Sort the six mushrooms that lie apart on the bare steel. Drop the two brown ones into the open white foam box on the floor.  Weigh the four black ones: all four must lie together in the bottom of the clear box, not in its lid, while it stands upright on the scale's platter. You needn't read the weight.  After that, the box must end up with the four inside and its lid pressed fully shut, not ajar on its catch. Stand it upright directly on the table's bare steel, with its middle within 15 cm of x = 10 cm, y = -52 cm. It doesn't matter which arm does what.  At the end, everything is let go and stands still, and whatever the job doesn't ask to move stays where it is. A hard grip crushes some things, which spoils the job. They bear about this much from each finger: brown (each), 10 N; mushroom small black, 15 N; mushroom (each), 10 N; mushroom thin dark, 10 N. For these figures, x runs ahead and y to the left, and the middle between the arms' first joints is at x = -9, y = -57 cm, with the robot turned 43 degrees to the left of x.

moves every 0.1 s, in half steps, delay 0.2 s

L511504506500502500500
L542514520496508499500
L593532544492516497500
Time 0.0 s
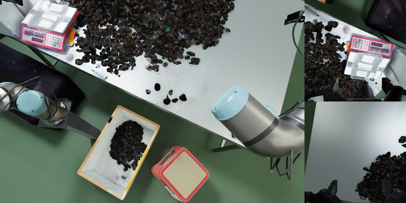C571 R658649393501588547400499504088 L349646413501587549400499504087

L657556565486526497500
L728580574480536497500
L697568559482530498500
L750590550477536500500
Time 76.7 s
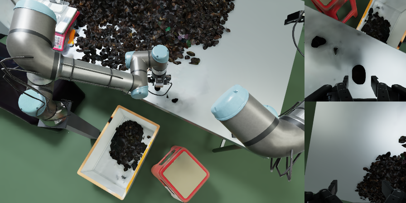C571 R658649393501588547400499504088 L512739361500600500400500501049

hold
hold
hold
hold
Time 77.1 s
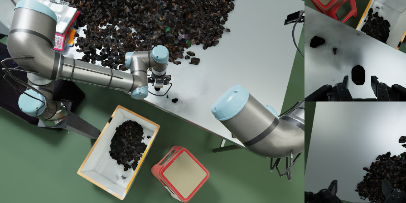C571 R658649393501588547400499504088 L512740360500600500400500501049

hold
L503522500
L503566500
L503588500
L501580501
L500558500
L500534500
L500516500
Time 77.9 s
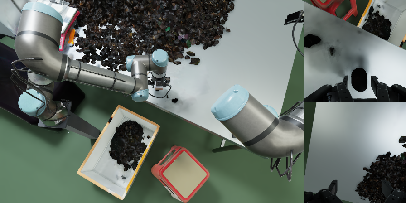C571 R658649393501588547400499504088 L512749361500600500400500501049

L500508500
hold
hold
hold
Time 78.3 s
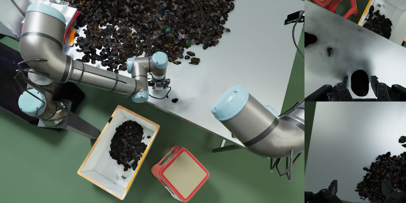C571 R658649393501588547400499504088 L512751361500600500400500501049

hold
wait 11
L500500500500500500479
L500500500500500500479
L500500500500500500479
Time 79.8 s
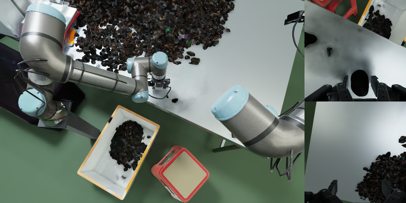C571 R658649393501588547400499504088 L512751361500600500400500501049

hold
L500500500500500500491
hold
L500472500
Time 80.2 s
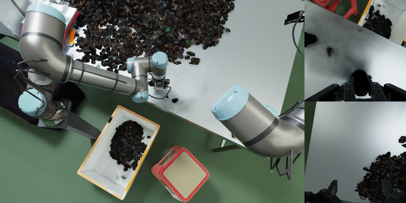C571 R658649393501588547400499504088 L512751360500600500400500501028

L500446500
L499428501
L499420501
L499432501
L499446501
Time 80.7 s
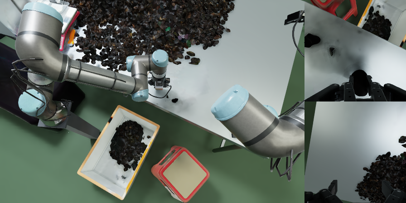C571 R658649393501588547400499504088 L512745361500600500400500501028

L499464501
L500478500
L500488500
L500494500
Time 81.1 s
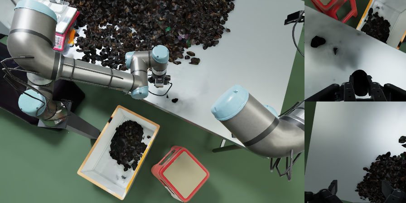C571 R658649393501588547400499504088 L512739361500600500400500501028

hold
hold
hold
hold
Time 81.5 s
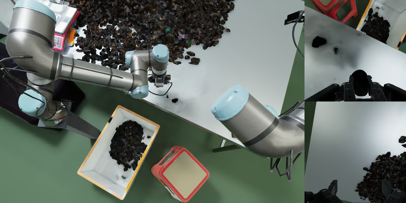C571 R658649393501588547400499504088 L512738361500600500400500501028

L494500508
L485496534
L469490572
L446484617500502500500
L417476664499504501500
L387468708499506501500
L351460743499506501500
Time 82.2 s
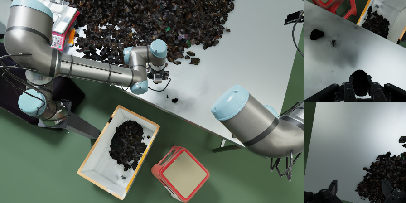C571 R658649393501588547400499504088 L507736373500600500400500501028

L374468695
L344464710500506500500
L310460721500506500500
L340470674
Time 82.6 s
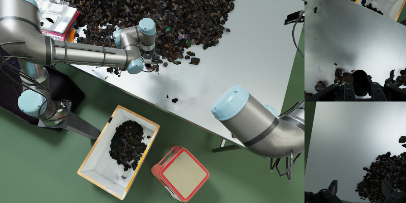C571 R658649393501588547400499504088 L491731400500600500400500504028

L298464694500506500500
L345474639
L298466660500506500500
L250460670500506500500
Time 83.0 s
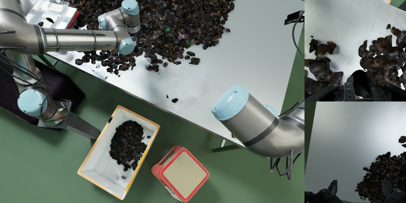C571 R658649393501588547400499504088 L472727420500600500400500506028

L289466638
L242462642500506500500
L305472598
L258466601499506501500
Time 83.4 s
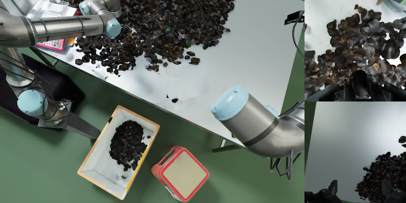C571 R658649393501588547400499504088 L446722439500600500400500508028

L217462596499508501500
L266468574499506501500
L232464565500506500500
L301476540
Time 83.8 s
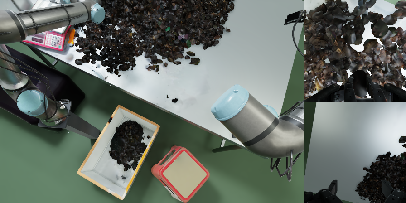C571 R658649393501588547400499504088 L417718451500600500401500511028

L269472532500506500500
L245468519500506500500
L292474510
L275472498
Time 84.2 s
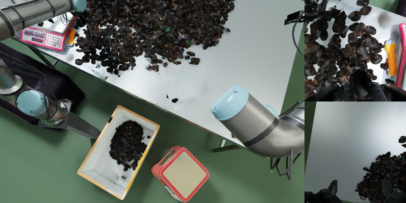C571 R658649393501588547400499504088 L390714457500600500401500513028

L277474485500506500500
L275474476
L290476470
L324480468497504500500
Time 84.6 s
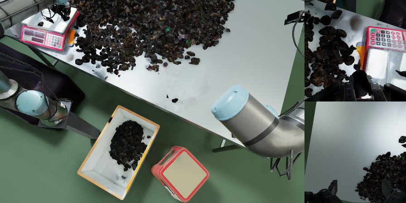C571 R658649393501588547400499504088 L362710457500600501401500515028

L369486471
L415492479
L452494488
L475496494
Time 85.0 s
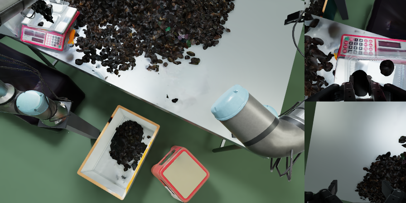C571 R658649393501588547400499504088 L342708453500600500401500516028

L489498497
L496500499
hold
hold
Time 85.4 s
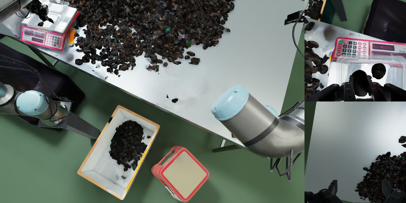C571 R658649393501588547400499504087 L339707453500600499401500516028

hold
L499530501
L497584503500504500500
L496612499
L496602499
L497574497
L497544497
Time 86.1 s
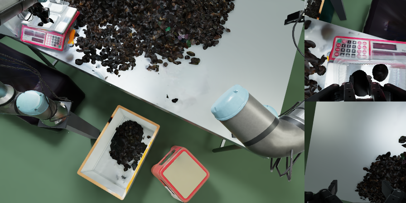C571 R658649393501588547400499504087 L339716453500600500402500518028

L500524497
L500514497
L501508499
hold
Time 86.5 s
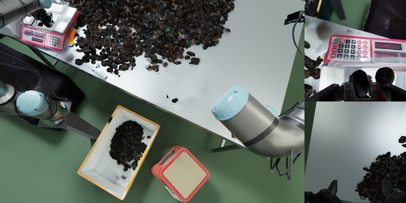C571 R658649393501588547400499504087 L339721453500600500402500518028

hold
hold
L500496500
L500496500
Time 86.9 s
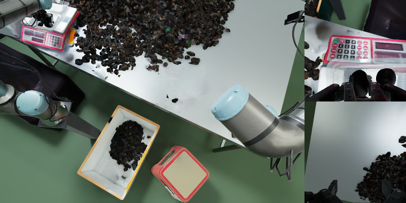C571 R658649393501588547400499504087 L339722452500600499402500518028

L500496500
L499496501
L500496503
L500496503
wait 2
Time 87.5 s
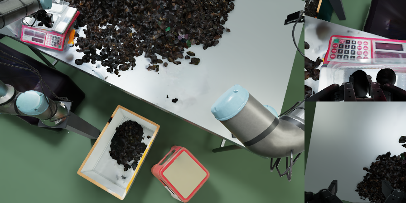C571 R658649393501588547400499504087 L339722453500600499402500518028

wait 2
L500500500500500500510
L500500500500500500510
L500500500500500500510
L500500500500500500510
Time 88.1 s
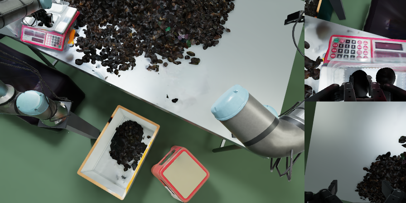C571 R658649393501588547400499504087 L339721453500600499402500518028

L499478499
L499454499
L499436499
L499424499
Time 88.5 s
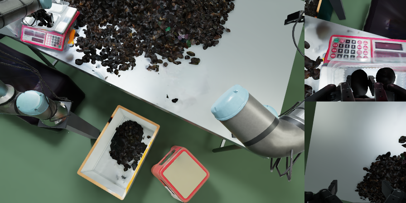C571 R658649393501588547400499504087 L339720453500600499402500518038

L499428499
L499434499
L499448499
L499460499
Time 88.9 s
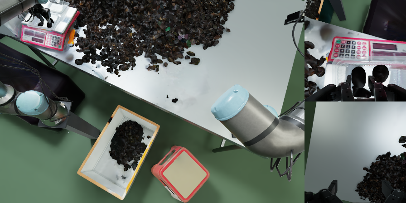C571 R658649393501588547400499504087 L339712453500600499402500518038

L499474499
L500486500
L500492500
hold
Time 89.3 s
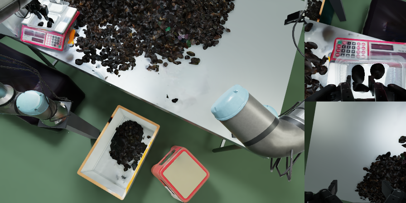C571 R658649393501588547400499504087 L339707453500600499402500518038

hold
hold
hold
hold
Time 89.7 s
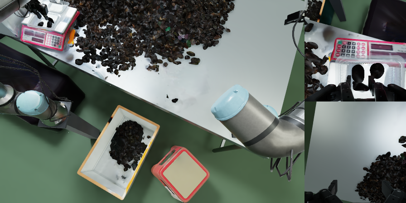C571 R658649393501588547400499504087 L339707453500600499402500518038

L508502503
L534504512500504500500
L576508524500510500500
L628514537500516500500
L686522548500522500500
L744528550500530500500
L705524538500524500500
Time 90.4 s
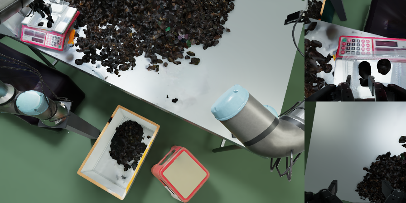C571 R658649393501588547400499504087 L349707456500600499403500523038

L746528529500528500500
L790534514500534500500
L740528506500528500500
L792534484500534500500
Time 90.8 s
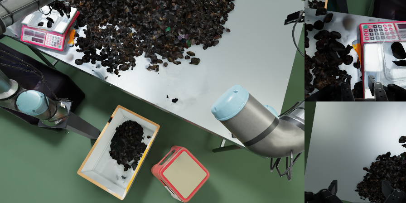C571 R658649393501588547400499504087 L377710461500600499406500534038

L719526482500524500500
L776534455500532500500
L714528459500524500500
L778538425500532500500
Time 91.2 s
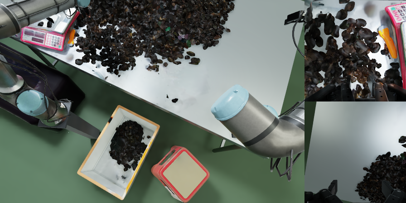C571 R658649393501588547400499504087 L408714460500600500411500546038

L714530437500524500500
L777540395500532500500
L713532413500524500500
L771542362500532500500
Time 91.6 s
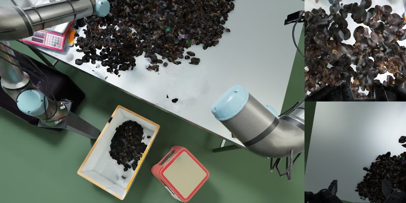C571 R658649393501588547400499504087 L438717452500600500417500556038

L708532387500524500500
L758542333500532500500
L696534366500524500500
L739544310500532500500
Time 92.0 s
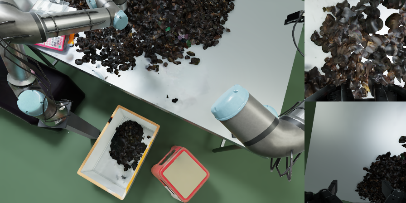C571 R658649393501588547400499504087 L470722436500600500425500566038

L682534348500524500500
L715544291500532500500
L661534335500524500500
L687544279500530500500
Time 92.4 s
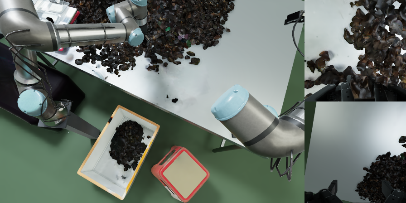C571 R658649393501588547400499504087 L492726418500600500432500574038

L638534327500522500500
L657542277500528500500
L616534326500520500500
L628540284500524500500
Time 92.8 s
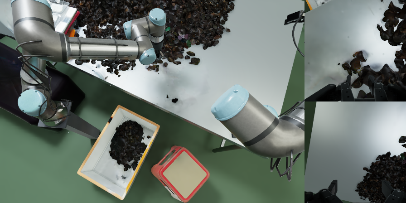C571 R658649393501588547400499504087 L514730392500600500442500581038

L627544254500528500500
L599536298500522500500
L594538284500524500500
L579536295500522500500
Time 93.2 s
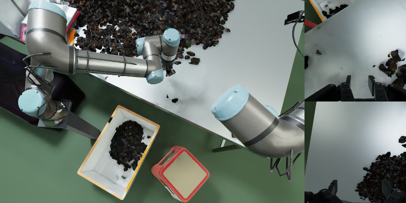C571 R658649393501588547400499504087 L527734369500600500450500586038

L566534310500520500500
L550528345500516500500
L533520396500510500500
L519514437
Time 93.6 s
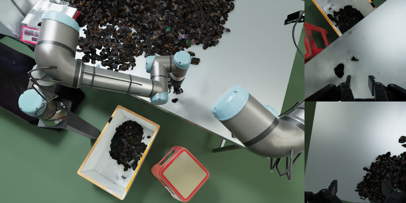C571 R658649393501588547400499504087 L537738344500600500458500591038

L509510466
L504506485
L503506492
L501504496
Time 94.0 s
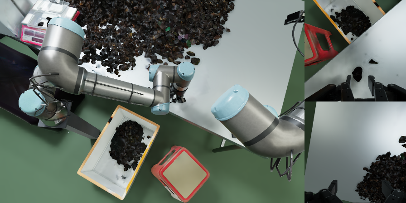C571 R658649393501588547400499504087 L539739339500600500460500592038

hold
hold
hold
hold
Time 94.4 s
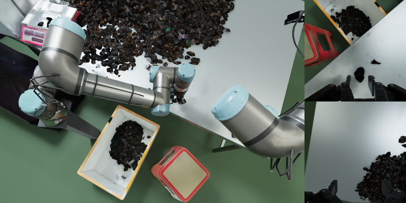C571 R658649393501588547400499504087 L539740338500600500460500592038

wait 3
L500522503
L499566501
L497590500
L494582500
L496560499
L497536500
L497518500
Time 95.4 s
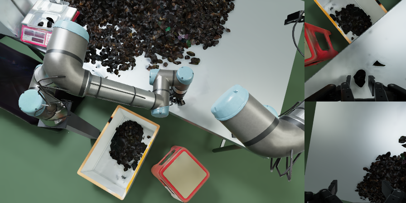C571 R658649393501588547400499504087 L539749338500600500460500591038

L497510500
L497506500
L499504499
hold
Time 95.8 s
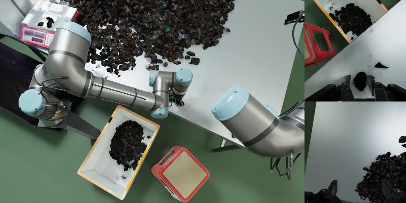C571 R658649393501588547400499504087 L539751338500600500460500592038

hold
hold
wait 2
L500498500500500500482
L500498500500500500482
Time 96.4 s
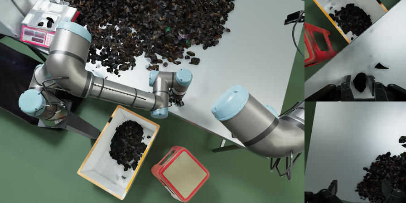C571 R658649393501588547400499504087 L539751338500600500460500592038

L500498500500500500482
hold
L500498500500500500493
hold
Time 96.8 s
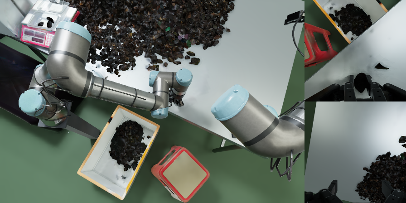C571 R658649393501588547400499504087 L539751338500600500460500592020

L499466501
L497434503
L489408508
L477394514
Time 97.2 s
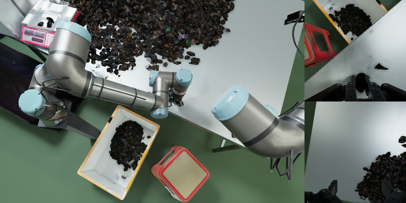C571 R658649393501588547400499504087 L538749338499600500460500592020

L471400519
L470410521
L473432518
L477450514
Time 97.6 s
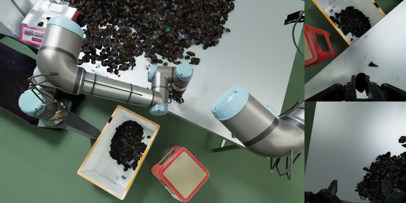C571 R658649393501588547400499504087 L536736340500600500460500592020

L484468510
L490482507
L493490504
L496496504
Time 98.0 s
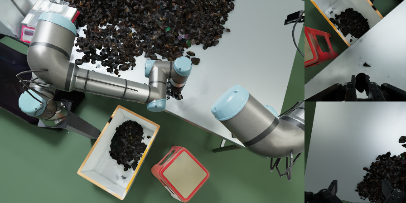C571 R658649393501588547400499504087 L534731341500600500460500592020

hold
hold
hold
hold
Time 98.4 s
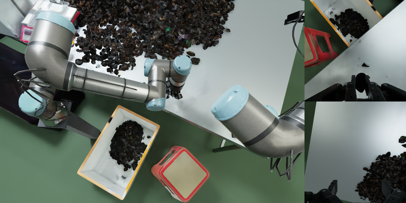C571 R658649393501588547400499504087 L533731342500600500460500592020

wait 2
L500500508
L491498539500496500500
L479492587500492500500
L460486645500484500500
L432480706500478500500
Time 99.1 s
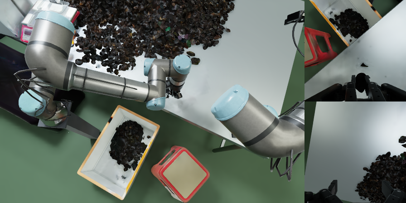C571 R658649393501588547400499504087 L532731346500600500458500591020

L400474762500472500500
L413478715500478500500
L383474747500474500500
L408480681500480500500
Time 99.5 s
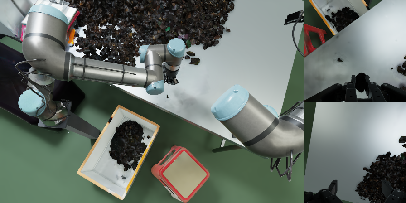C571 R658649393501588547400499504087 L525728370500600500451500587020

L367474724500474500500
L393480671500480500500
L341474721500474500500
L373480671500480500500
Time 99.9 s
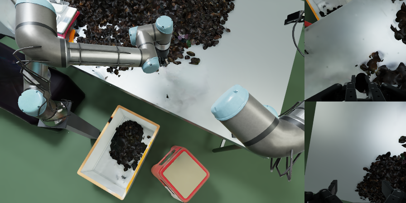C571 R658649393501588547400499504087 L512726395500600500443500582020

L314474717500472500500
L352478666500478500500
L289472705500470500500
L332478655500476500500
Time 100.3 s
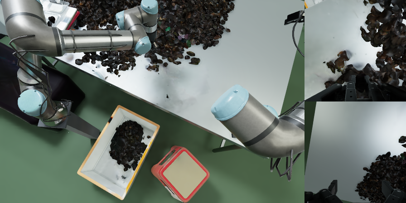C571 R658649393501588547400499504087 L491723421500600500434500575020

L264472688500468500500
L314478642500476500500
L244472667500468500500
L299478623500476500500
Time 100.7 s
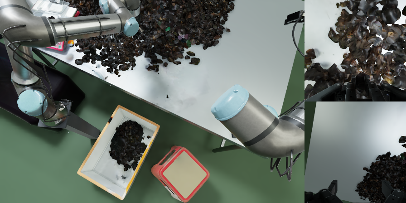C571 R658649393501588547400499504087 L470720440500600500426500568020

L229472640500470500500
L289478602500476500500
L221474609500470500500
L284480579500476500500
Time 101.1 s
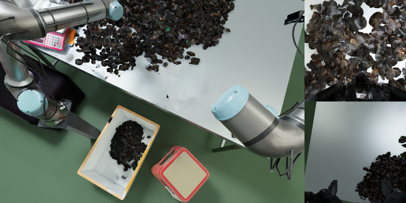C571 R658649393501588547400499504087 L442717457500600500419500559020

L220476579500470500500
L284480556500476500500
L226476551500470500500
L290482534500478500500
